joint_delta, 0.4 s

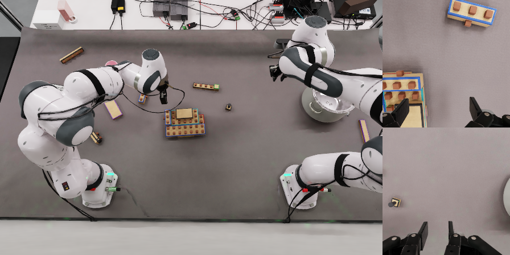R joints 5 -16 13 -134 3 118 17, 435 -379 284, 0 0 -100, -1 -100 0, 34. L joints -63 13 26 -128 -12 141 -122, 428 182 122, 0 -5 -100, 100 6 -1, 89. Camera -154 26 1214, 34 1 -94, 1 -100 -1

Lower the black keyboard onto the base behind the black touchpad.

R500500500500500500500499 L534463526485525472558500
